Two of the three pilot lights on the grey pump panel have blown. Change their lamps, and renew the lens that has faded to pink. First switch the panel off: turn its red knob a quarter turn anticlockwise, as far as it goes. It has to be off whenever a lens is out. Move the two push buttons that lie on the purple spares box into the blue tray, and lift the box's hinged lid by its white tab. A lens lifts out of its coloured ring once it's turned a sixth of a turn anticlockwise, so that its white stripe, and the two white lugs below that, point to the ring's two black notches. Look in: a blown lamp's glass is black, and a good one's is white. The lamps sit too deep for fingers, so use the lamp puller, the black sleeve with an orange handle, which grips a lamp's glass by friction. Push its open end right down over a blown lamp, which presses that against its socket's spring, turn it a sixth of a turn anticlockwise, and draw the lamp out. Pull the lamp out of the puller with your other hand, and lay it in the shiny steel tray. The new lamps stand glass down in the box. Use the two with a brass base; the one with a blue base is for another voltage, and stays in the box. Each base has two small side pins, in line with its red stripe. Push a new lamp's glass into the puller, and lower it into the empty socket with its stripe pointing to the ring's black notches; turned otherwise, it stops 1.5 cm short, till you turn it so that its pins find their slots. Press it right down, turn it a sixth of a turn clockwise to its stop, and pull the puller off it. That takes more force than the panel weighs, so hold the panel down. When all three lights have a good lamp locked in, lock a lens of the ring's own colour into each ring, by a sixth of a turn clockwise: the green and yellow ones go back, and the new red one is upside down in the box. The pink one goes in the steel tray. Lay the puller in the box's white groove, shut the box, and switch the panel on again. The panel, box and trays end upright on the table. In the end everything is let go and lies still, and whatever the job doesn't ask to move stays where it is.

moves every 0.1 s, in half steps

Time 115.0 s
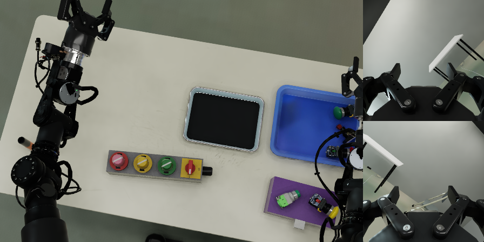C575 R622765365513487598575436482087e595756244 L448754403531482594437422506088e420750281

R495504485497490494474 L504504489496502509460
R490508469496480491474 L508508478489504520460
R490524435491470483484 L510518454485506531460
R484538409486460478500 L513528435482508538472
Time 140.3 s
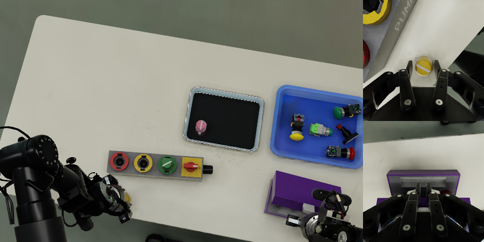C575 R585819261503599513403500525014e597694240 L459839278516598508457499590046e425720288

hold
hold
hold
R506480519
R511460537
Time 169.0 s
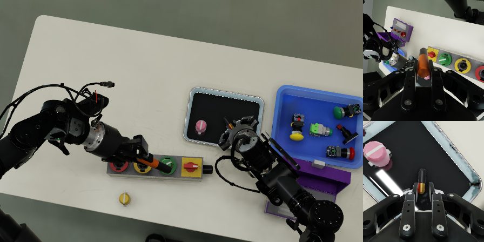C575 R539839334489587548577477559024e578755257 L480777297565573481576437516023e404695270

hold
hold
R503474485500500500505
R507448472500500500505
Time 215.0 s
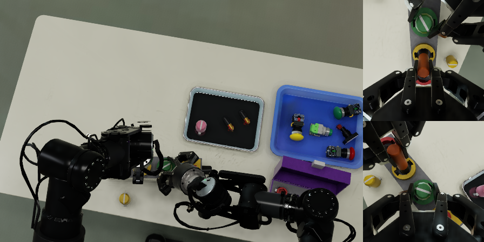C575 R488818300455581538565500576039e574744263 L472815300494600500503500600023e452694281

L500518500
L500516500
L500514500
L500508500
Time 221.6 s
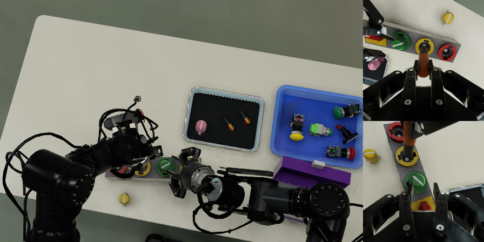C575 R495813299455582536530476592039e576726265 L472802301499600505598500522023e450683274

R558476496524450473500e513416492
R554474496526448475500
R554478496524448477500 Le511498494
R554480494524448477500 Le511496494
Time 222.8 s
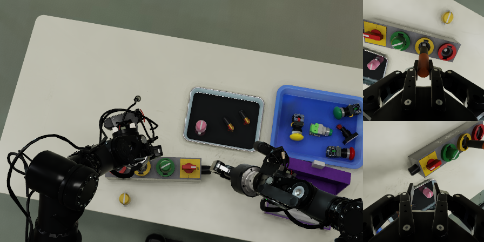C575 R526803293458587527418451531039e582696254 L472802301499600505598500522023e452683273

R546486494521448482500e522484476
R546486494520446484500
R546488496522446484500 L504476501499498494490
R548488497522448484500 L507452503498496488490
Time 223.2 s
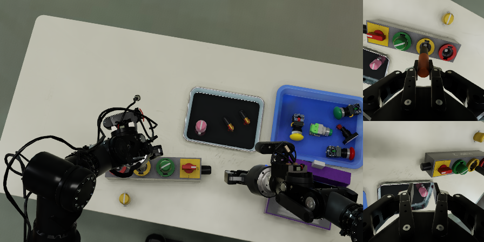C575 R536801291459588523409461487039e586693249 L473799301502600504597497522023e450682272

R546488494520448484500 L532440508498492476490
R548488495522446484500 L556438508496490466490
R548488495520446486500 L594472501494488454490
R548488495520446486500 L618506491493486448490e485528529
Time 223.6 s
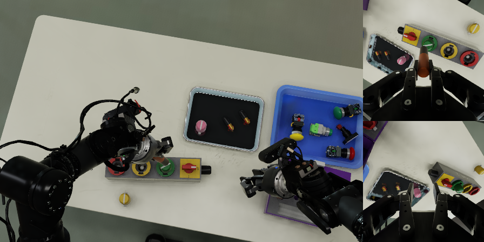C575 R544800290461590520417475450039e589691245 L485790302524597503593476528023e442679271

R550490495520446486500 L621536474487486450490e498554547
R548490493520446488500e526500475 L618552467485488452490
R548492495520446488500e524502475 L617558463481488453490
R546494496519446491500 L617558459479488453490
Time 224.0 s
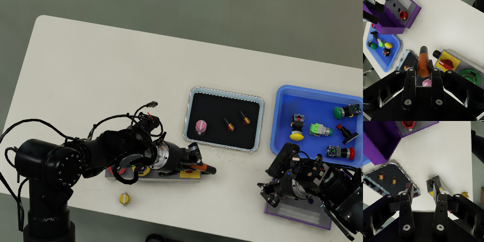C575 R556798288462591516449494414039e593690241 L515799296562578498572444542023e444695282

R540500495518448489500 L617546461479490451490
R534504498516450489500 L617536461477492449490
R516504499511462494500 L603504473477494453490e498614525
R506508501508476497500 L587480484480494459490e492590514
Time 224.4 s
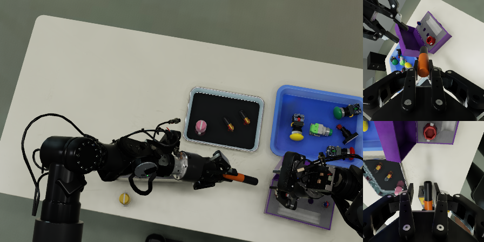C575 R561799287463592514479507402039e594691240 L538801291586551493546429554023e446717289

R500506498504486497500 L565482499487494472490
L550500493491498485490
L527502493495500495490
L509502494
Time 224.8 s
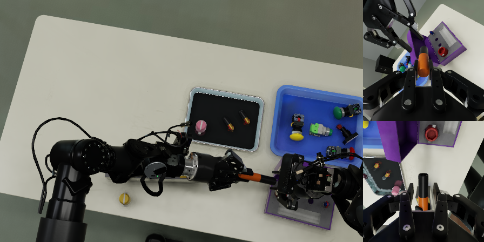C575 R561800287464592513483508402039e594691241 L546800290591542492538428558023e448725290

Le492508501
Le492506501
L497500505
L497500505
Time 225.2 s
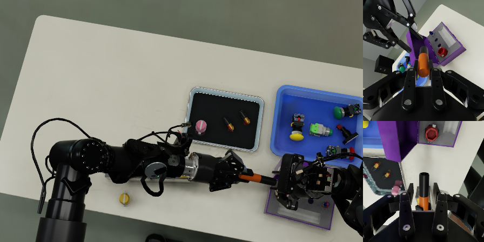C575 R561800287464592513483508402039e594691241 L547800290591542492538428558023e447725290

hold
hold
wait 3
R491520504500502500500
R483540507
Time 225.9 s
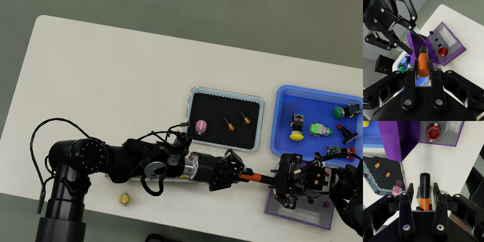C575 R561801288464592515483509402039e593691242 L546800290591542492538428558023e447725290

R488538500
R493524497
R496510501498502500469 Le490510502
R498502500498502500469 Le490510502
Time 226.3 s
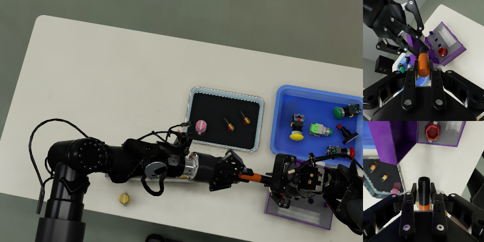C575 R559806288464592514482507402024e592694245 L547800290591542492538428558023e446726290

R500500500500500500481
R502500500500500500488
R502500500500500500487
R502500500500500500487
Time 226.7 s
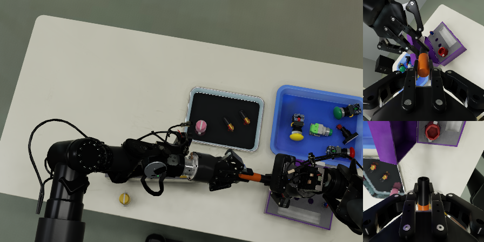C575 R559806288464592514482507402021e592694245 L546800290591541492538428558023e446726290

L500502500500500500516
L500502500500500500516
L500500500502500500512
hold
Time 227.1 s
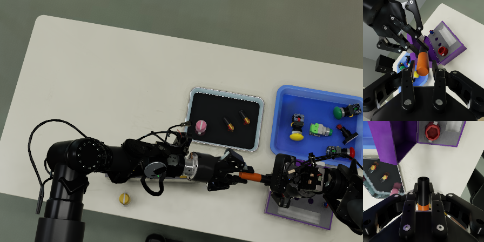C575 R559806288464592514482508402021e593695245 L546800290591542492538428558037e445726290

hold
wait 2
R520510498 L480490500
R542520497 L458480503
R573532487495504497490 L438488505502500512511
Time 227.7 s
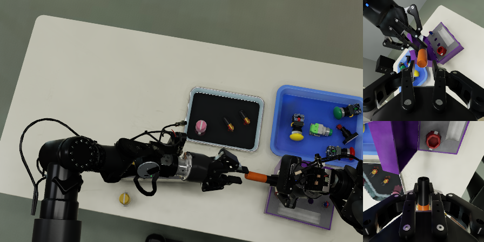C575 R565809287464592513483507402021e594696245 L541798290590543492539429558039e441723290

R592536481495506493490 L429500501504500522511
R609532464489508486490 L405516493506500531507
R615524449484508480490e505498493 L386530490507500537500
R595516428480508469490e486480501 L378536487508502543500
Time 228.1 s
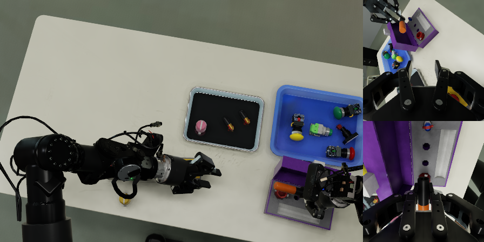C575 R587815278477597506478501403021e597699244 L520803288577564493556438555047e434711288

R576510413476508460490 L375540484508504545500e460450483
R536540430482504469490 L377542483508504547500e471460483
R514576455488500480490 L377546483507502548500
R500578467490498490490 L381548481508504547500
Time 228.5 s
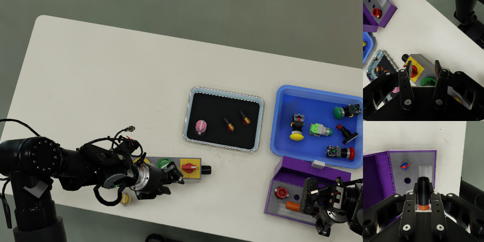C575 R595823267496600497474496403021e593699248 L497812284553584495574456551047e429703286

R499562484493500495490 L380550479509504549500
R497532496 L382554476505504548500
R497510496 L384556476504506546500
L398556478503506540500
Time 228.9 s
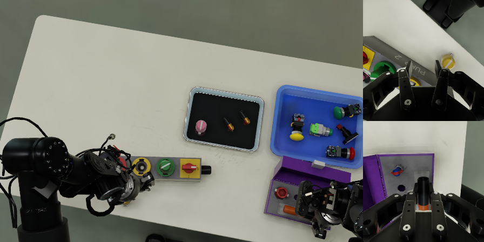C575 R595830265498600493474493404021e593705252 L470824281518598499587484547047e435702286

L412556475502504536500
L442546484501504526500
L467534488499504518500e524534510
L487518496500502510500
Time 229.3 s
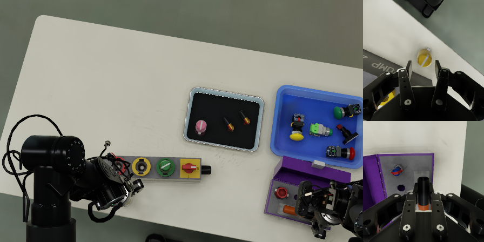C575 R595830265498600493474493404021e593705252 L459832278502600501589498545047e440707288

L497508494
hold
hold
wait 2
R498516502 L501520504
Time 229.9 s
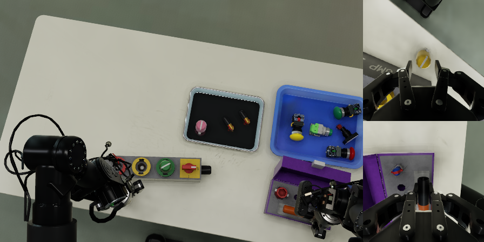C575 R595831265498600494474493404021e592706252 L459834278500600500589500545047e441709288

R499530504500498500490 L500538510500504500500
R500522498500498500514 L499532504
R499508496500498500513 L500520498
R500502498498500500510 L500508498500500500472
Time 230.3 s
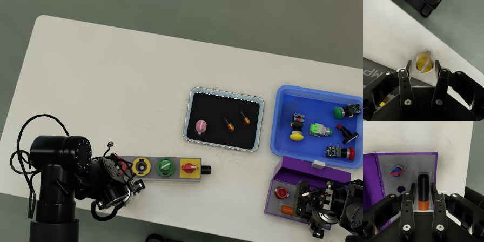C575 R595834265498600494475494403032e592709253 L459839279500600500590500543042e442714289

L500502500502500500472
L498500500502500502483
L500500500500500502488
L500500500500500500488
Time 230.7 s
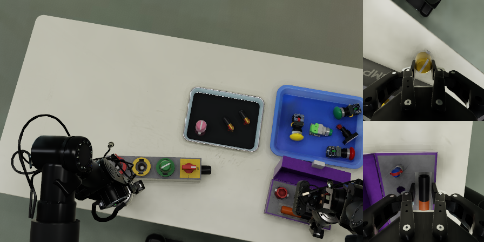C575 R595834265498600493475493403033e592708253 L459839279500600501590500543032e443714289

L500500500500500500488
R500474502
R500448502
R493452516511512504513 L500478502
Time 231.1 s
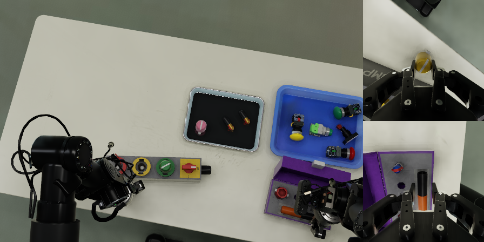C575 R594828266497600494473494404035e593704251 L459838279500600500590500543032e442712289

R482468522518524509513 L503454504500500498490
R466484526523538516508 L515418516499498494490
R453492535529548523500 L525392526499494492490
R451500533527550528500 L544382553501494486490e449404456
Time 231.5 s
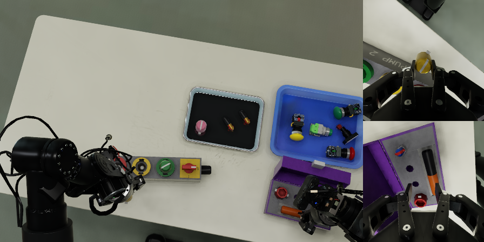C575 R586825273486598515447505415045e599702244 L462822281503600497589498545032e438699285

R450506529526550530500 L555382567501494482490e449418454
R452512529522546533500 L548440589505494481490
R452516527518542533500 L539498603507496482490
R469520518510530525500 L518536566502496489490
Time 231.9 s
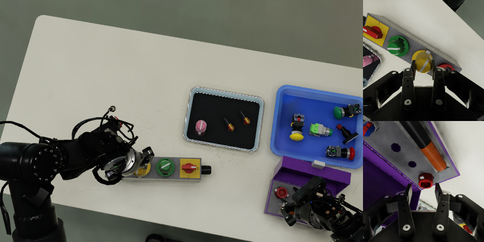C575 R576827280472589537423502437045e605709239 L471813298516599500587486547032e433694282

R479520508505518515500 L505548530501498496490
R492512503503510508500 L501532504
R498506498 L500512498
L500502500
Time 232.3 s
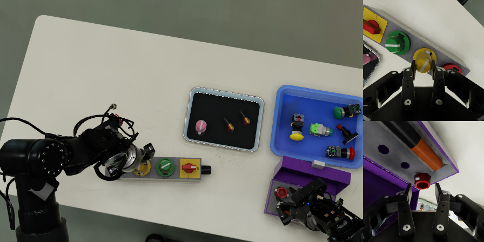C575 R574829281470586541419499442045e606713239 L471818300517599499587485548032e434699284

hold
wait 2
L499502504
L497504507
L499506504
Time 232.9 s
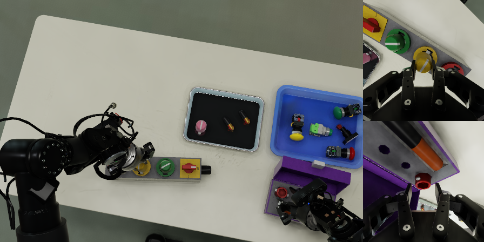C575 R575829281470586541419499442045e606713239 L471818301517599500587485548032e434699285

L500508500
L498506498
L496504499
L496504501501500504490
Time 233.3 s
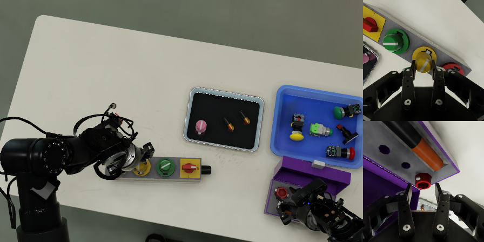C575 R575829281470586541419499442045e606713239 L471819301516599500587486548032e434700285

L498506500501500508490
L502508500500500512490
L506508499501500516490
L506508499501500518490
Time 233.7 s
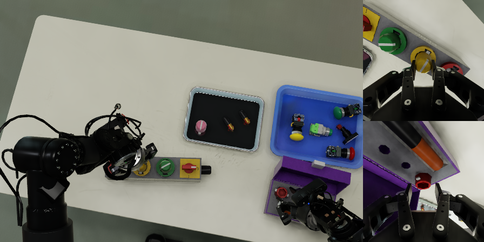C575 R575829281470586541419499442045e606713239 L471821301509600500587492548032e439701286

L506506499501502518490
L504506499500502510490e544500496
L504508499e532500496
L500504502
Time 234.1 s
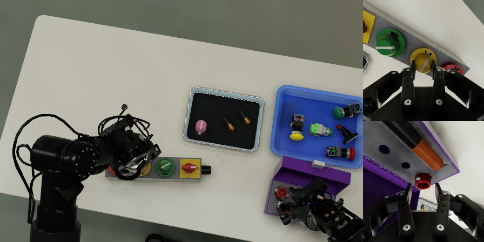C575 R575829281470586541419499442045e606713239 L471822301501600500588499548032e447701285

L500500500
hold
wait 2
R496516509 L500502500500500500507
R491530516
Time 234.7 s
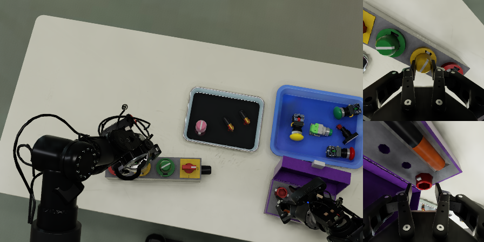C575 R574830282470586541418499442045e606714240 L471822301501600500588499548032e447701285

R490528510 L500502500500514502500
R494518503 L500502500500528502500
R498508500500500498473 L500502500500542500500
R498502500500500498473 L502502498500554500500
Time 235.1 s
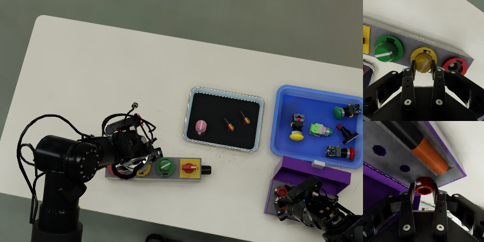C575 R573834283471586541419500442034e605718243 L471823301500600501597500524033e449701285

R498500498498498500483 L502502498498558500500
R500500500498500500488 L501502496498558500500
R500500500500500498488 L501502496500556500500
R500500500500500498488 L502502498500558500500
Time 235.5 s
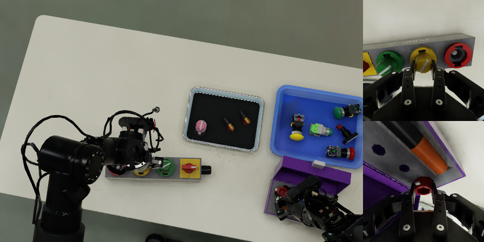C575 R573834283471587541419500442032e605717243 L472823301501600501598500480033e451700284

R498478498 L500502498500556500500e485506505
R500456500 L499502496500554502500e479508508
R496444503496500503490 L499502496498540500500
R492444503493500505490 L499502496498528500500
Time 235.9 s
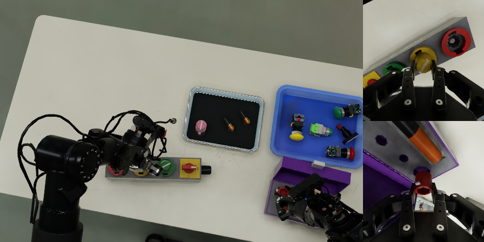C575 R572826282469588537419497441032e605710240 L472823301500600501585500447033e449701285

R458436505484500515490 L497502496498514500514
R428430505476498523490 L498502498500502500514
R396428509469500532490 L498500498500500500510
R382432509464502537490 Le483506505
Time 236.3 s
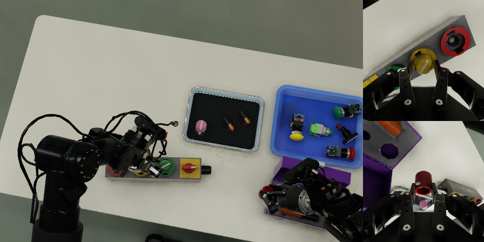C575 R555812282452586519422468447032e602704241 L472823301500600501582500443046e448701285

R385444506463504541490 Le481506506
R395456505461510546490e488536533
R405470501459514546490e499558529 L500472500
R408478498460516548490 L500444500
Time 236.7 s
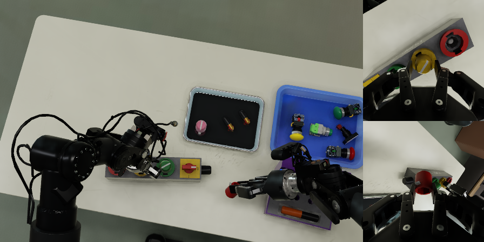C575 R533802283426567502436430467032e599711247 L472820300500600499583500444046e445700285

R412484497462518547490 L492440503502500489500
R416488495462518547490 L484446501502500477500
R418490494462520549490e517616491 L465446488499500462500
R418492496462524551490 L457442477501502447500
